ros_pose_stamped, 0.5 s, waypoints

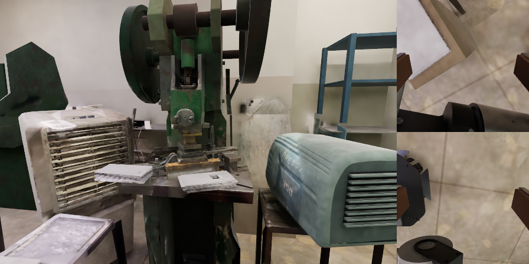R 296 -498 155, -1 -1 -100, 1 -100 1, 74. L 374 497 151, 28 -1 -96, -65 -74 -18, 74. Base. Head 0 8. Camera 108 -2 367, 99 0 -14, 0 -100 0
right_pose: {position: {x: 0.2956, y: -0.4983, z: 0.1548}, orientation: {x: 1.000, y: 0.003, z: -0.005, w: 0.007}}
right_gripper: {position: 0.0740}
left_pose: {position: {x: 0.3739, y: 0.4975, z: 0.1514}, orientation: {x: -0.924, y: 0.356, z: -0.132, w: 0.046}}
left_gripper: {position: 0.0740}
base: {forward: 0.0000, left: 0.0000, turn_left: 0.000}
head: {pan: 0.000, tilt: 0.137}

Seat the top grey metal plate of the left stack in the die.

right_pose: {position: {x: 0.2958, y: -0.4983, z: 0.1548}, orientation: {x: 1.000, y: 0.003, z: -0.005, w: 0.007}}
left_pose: {position: {x: 0.3738, y: 0.4975, z: 0.1515}, orientation: {x: -0.924, y: 0.357, z: -0.133, w: 0.047}}
base: {forward: 0.0142, left: -0.0213, turn_left: -0.012}
